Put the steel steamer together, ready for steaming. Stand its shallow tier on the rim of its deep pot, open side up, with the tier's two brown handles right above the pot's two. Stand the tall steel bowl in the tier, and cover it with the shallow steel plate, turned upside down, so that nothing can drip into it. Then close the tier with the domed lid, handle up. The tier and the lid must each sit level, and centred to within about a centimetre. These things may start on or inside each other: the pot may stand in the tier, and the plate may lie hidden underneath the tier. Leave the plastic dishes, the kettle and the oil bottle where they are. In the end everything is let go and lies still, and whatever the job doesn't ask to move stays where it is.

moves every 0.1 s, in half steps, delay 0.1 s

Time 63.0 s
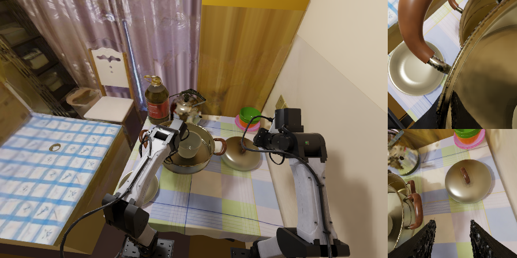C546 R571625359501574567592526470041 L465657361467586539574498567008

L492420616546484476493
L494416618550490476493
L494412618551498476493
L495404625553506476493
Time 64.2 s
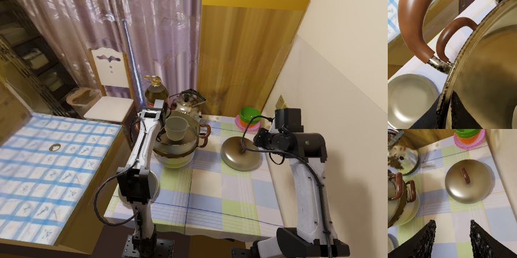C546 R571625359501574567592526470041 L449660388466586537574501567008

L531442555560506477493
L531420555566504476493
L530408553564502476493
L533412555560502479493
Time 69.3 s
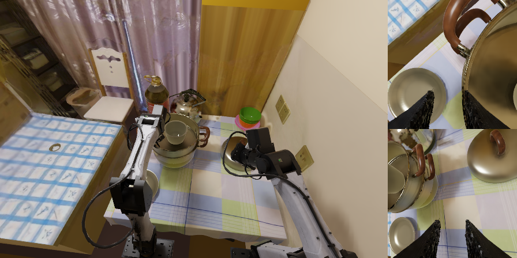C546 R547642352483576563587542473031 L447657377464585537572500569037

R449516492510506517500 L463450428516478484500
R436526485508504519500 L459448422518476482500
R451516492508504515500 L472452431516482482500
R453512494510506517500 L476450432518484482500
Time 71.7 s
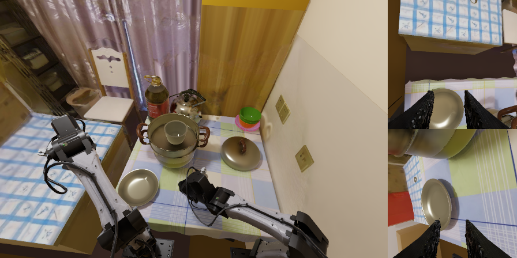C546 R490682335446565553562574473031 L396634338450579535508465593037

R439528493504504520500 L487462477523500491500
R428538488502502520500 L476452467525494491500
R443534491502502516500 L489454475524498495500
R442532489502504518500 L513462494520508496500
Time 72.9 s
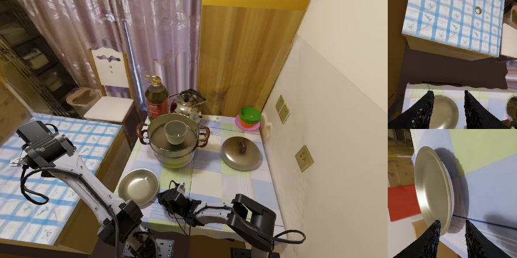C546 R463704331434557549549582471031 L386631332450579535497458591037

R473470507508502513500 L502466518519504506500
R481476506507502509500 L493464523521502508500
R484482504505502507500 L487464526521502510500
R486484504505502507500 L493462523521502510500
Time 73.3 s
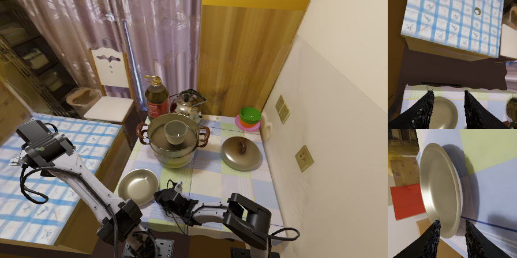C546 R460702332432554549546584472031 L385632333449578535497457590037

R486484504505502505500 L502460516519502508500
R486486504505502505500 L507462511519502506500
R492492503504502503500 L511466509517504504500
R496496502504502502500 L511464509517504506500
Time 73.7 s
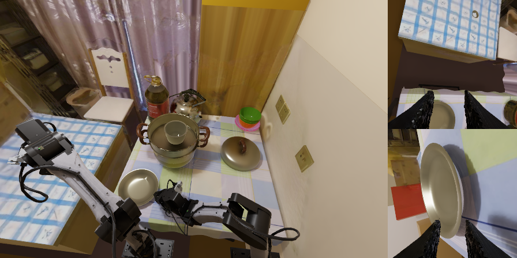C546 R460702332431553549545585472031 L383631334448577536497456590037

R500500502504502498500 L513464509517504506500
R504504502503502496500 L513464509517504506500
R508510501505502493500 L513466509517504504500
R510512499505502493500 L515466506517504504500
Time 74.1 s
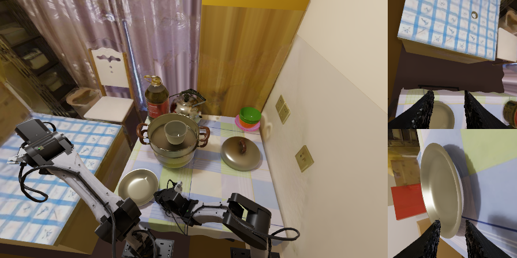C546 R460702332431553549545585472031 L383631334447577537497455589037

R510512499505502493500 L515466506517504504500
R510510499505500493500 L515466506515504504500
R510510499503500494500 L515466506515504504500
R510512499503500494500 L515466506515504504500
R508512497503500494500 L515466506517504504500
R507512495503500494500 L515466506517504504500
R507512495503500494500 L515468506515504504500
R507512495503500494500 L515468506515504504500
R507512495503500494500 L515468504515504504500
R508510497503500494500 L515468506515504504500
R508510499503500494500 L515468506515504504500
R508508499503502494500 L515468506515504504500
R506508499 L515468506515504504500
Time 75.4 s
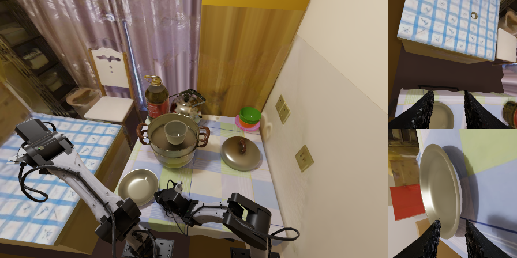C546 R460702332432554550546584473031 L382631334447576537497455589037

R506508499 L515468506515504504500
R506508497 L515468504513504505500
R506508497 L514470502513504505500
R506508497 L514470502513504505500
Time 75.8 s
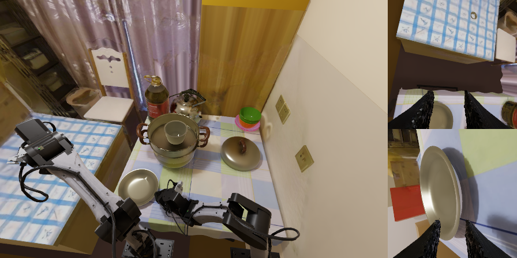C546 R461702333433553551546584473031 L382631335447576537497454589037

R503508496 L514470502511504505500
R504508498 L514470502511504505500
R504508498 L514470502511504505500
R503508496 L514470502511504505500
R503508496 L514470502511504505500
R504508498 L514470502511504505500
R504508498 L512474501511502505500
R503508496 L512478499508502503500
R503508496 L508484497506500503500
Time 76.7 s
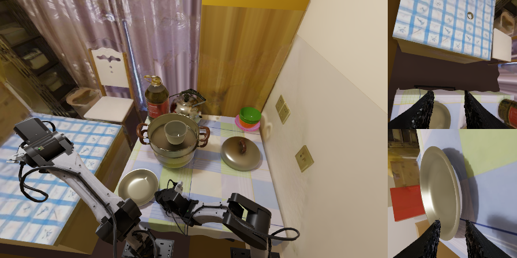C546 R461702333433553551546584473031 L383629335447575540498452587037

R503508496 L504490498
R504508498 L504492498
R503508496 L502492498
R504508498 L504494498
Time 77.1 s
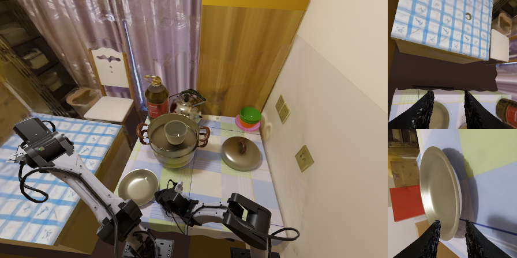C546 R461703333433554551547584473031 L384628336447574541499450587037

R503506496 L502492498
R504506498 L502494498
R504506498 L502494498
R504506498 L502494498
R503506496 L504494498
R503506496 L504494498
R504506498 L504494498
R502506498 L502498498
R502504498
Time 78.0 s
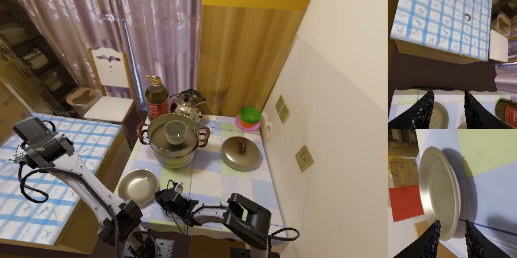C546 R461703333433554551547584473031 L384627335446573542499450586037

R502504498
R484504502502498500500
R467504508502498502500
R454510520502498504500
R447506528505498507500
R453498530505498509500
R459492529505498509500 L500504500
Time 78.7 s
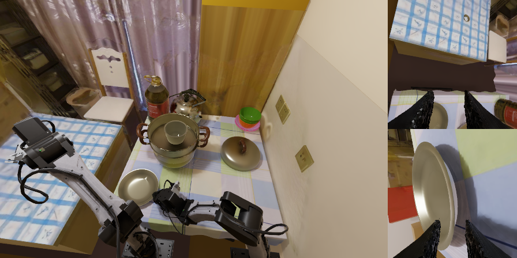C546 R457708334434556551549583473031 L384626335445572542499449586037

R461484525505498511500 L500506500
R463482525504498514500 L500506500
R470482522503498512500 L500506500
R476482517503498512500 L500506500
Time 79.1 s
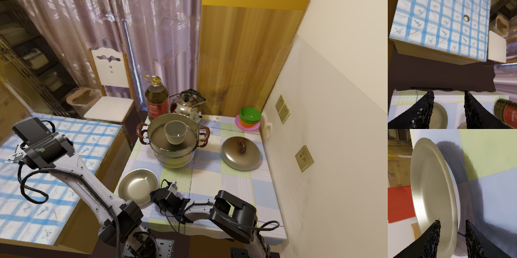C546 R454709336434555551549583474031 L384626335445572542499449586037

R480480516503498510500 L500506500
R483484512503498508500
R487488510501498506500
R491494507500500504500
R495498505500500502500
R494498503
R494498503
R494498503
R497498504
R497498504
R495498505
R494498503
R494498503
R494498503
R495498505
R497498504
R494498503
R494498503
R496498502
R498500502500500500470
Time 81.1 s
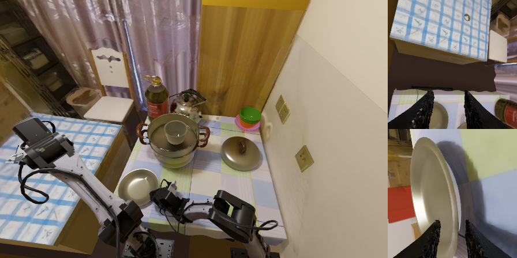C546 R453709336434555551549583474031 L384627335446573542499449586037

R500500500500500500470
R500500500500500500489
R498498500500500502492
R498498500500500502492
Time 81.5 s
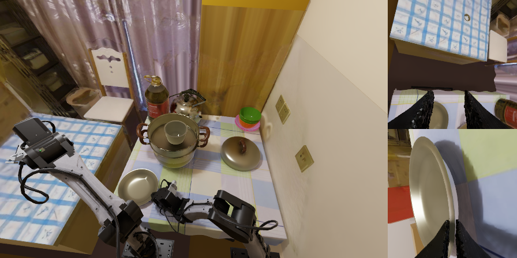C546 R453710336434555551549583474010 L384627335446573542499449586037

R498496502500500502492
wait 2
R489448505503500510492
R479400511508500517492
R482360514518502518492
R482322518527504523492
R480330520527504525492
R479352523523504525492
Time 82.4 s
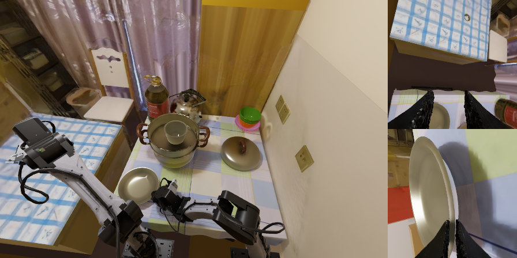C546 R454704337435555552550583476010 L384627335446573542499449586037

R481342524529504527492
R487324524535504526492
R488330522533504526492
R484340518528504529492
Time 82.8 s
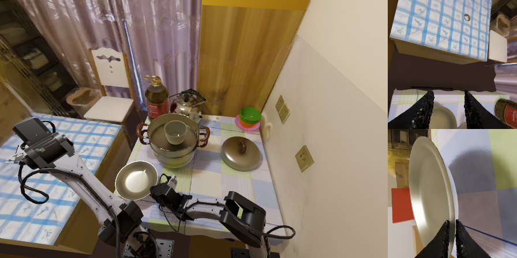C546 R454694339434550557549585482010 L384627335446573542499449586037

R484320520534504532492
R486346518528504529492
R488312520536504532492
R488324516532504532492
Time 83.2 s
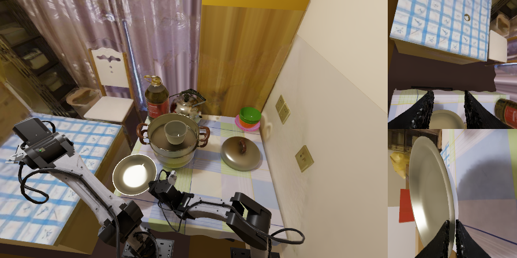C546 R453685341434543561547588489010 L384627335446573542499449586037

R490342513528502531492
R498318516534504534492
R498336514530504533492
R495342513528504533492
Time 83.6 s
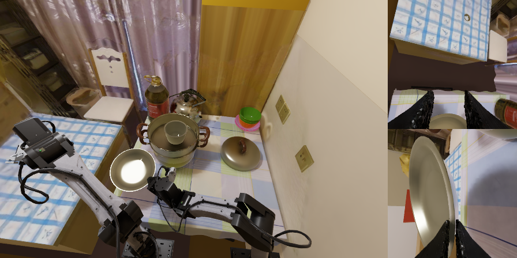C546 R453677342433537564545589496010 L384627335446573542499449586037

R495354511524502533492
R500318518533504538492
R500322516533504538492
R497326512529504539492
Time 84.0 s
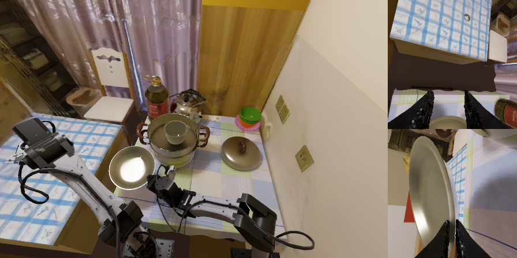C546 R453674343433534566546589500010 L384627335446573542499449586037

R499338510525502539492
R499356508522502536492
R512320517533506540492
R512322517531506541492
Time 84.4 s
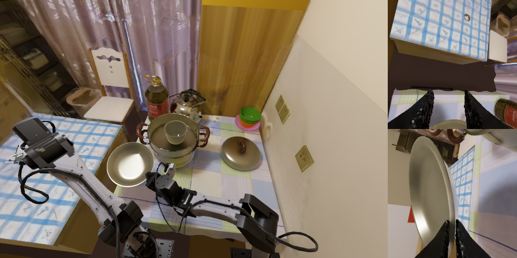C546 R453669344432530567544590504010 L384627335446573542499449586037

R512326515529506543492
R510338513525504541492
R510352513523504538492
R521316522533508542492
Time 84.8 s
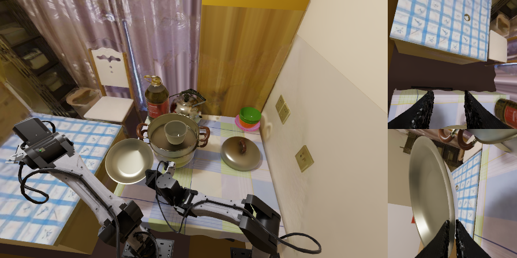C546 R453664344432525569541591508009 L384627335446573542499449586037

R521318522531508543492
R520320520529508543492
R518334512525506541492
R515350506523504538492
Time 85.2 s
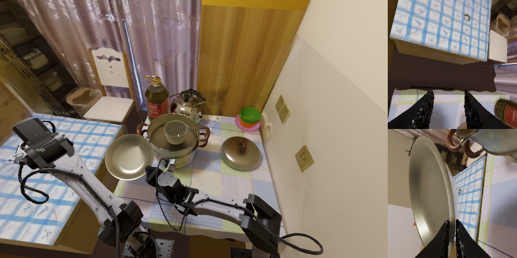C546 R453659346432520571539591512009 L384627335446573542499449586037

R537326522529510545492
R537328522528510545492
R536332518527510543492
R529346509523508540492
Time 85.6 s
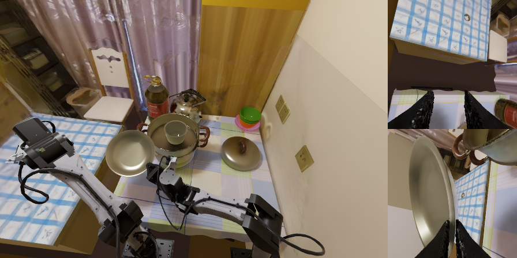C546 R455655349434516573537592514009 L384627335446573542499449586037

R544324517530512547492
R540332515529510545492
R538336512527508543492
R533348504525506539492
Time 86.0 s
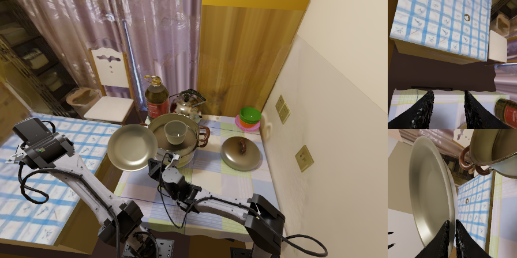C546 R457650351436510576533593516009 L384627335446573542499449586037

R552334512529512545492
R550340510529510543492
R547346508527510541492
R540358501525506537492
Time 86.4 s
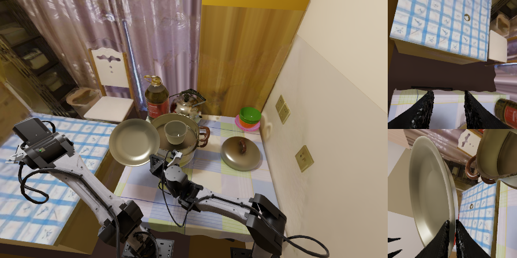C546 R459646353438504578530594519009 L384627335446573542499449586037

R557346507529510543492
R555354508529510541492
R551360504527508539492
R564358513531512541492
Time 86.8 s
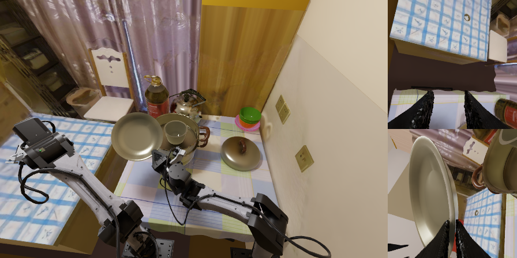C546 R462641356441497580526594522009 L384627335446573542499449586037

R576358525535514542492
R571366520533514538492
R587350518541510541492
R566366498536504536492
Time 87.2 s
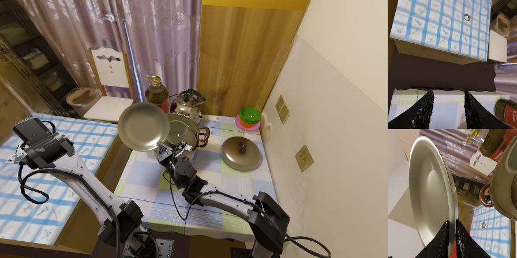C546 R468634361447487584520594528009 L384627335446573542499449586037

R580348498545500539492
R565358488540496535492
R572356493544498535492
R578356497548500535492
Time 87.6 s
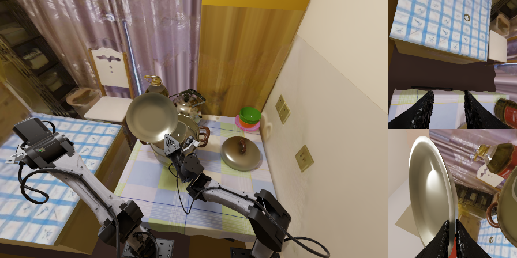C546 R475627367453475585515592536009 L384627335446573542499449586037

R565370488544498531492
R559380485542496529492
R537400473555514485492
R523414469568534444492
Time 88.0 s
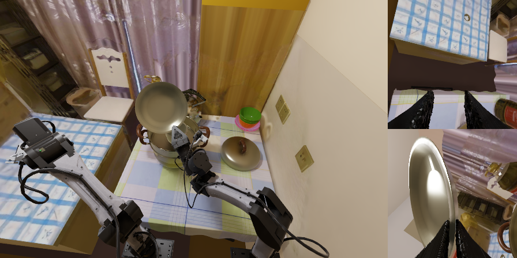C546 R483619371459463583512588546009 L384627335446573542499449586037

R516424468578552412492
R515430470584562395492
R515432470587568389492
R517432472589570385492
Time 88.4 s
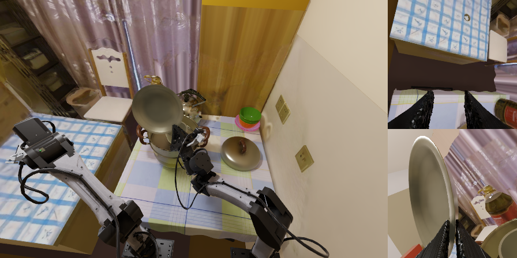C546 R484617371459459582559557558009 L384627335446573542499449586037

R517432472591572384492
R517432472591574382492
R517432472591574382492
R517432472591574384492
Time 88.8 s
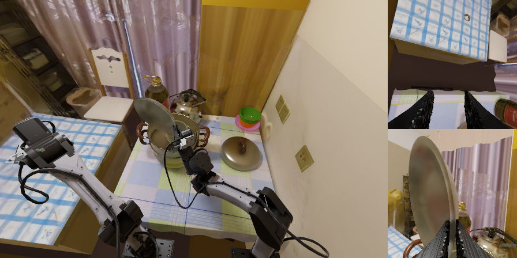C546 R484616370458458581591487540009 L384627335446573542499449586037

R517434472591574384492
R517434472591574384492
R517434474589574385493
R517434474589574385493
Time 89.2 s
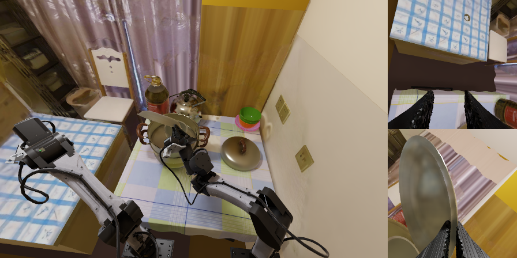C546 R483616369457457580566425495008 L384627335446573542499449586037

R523458491571556419493
R529482511551538456493
R527482509536518484493
R524504517526512497493
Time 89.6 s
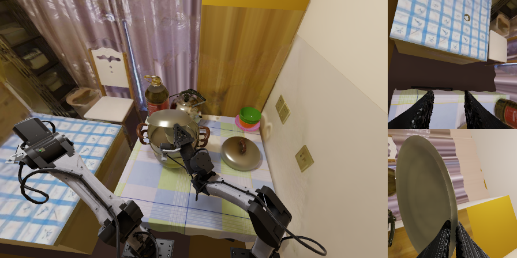C546 R484617371459456580522410462008 L384627335446573542499449586037

R522512517521506504493
R525514521521506510493
R522518514520502512493
R516514502520498514493
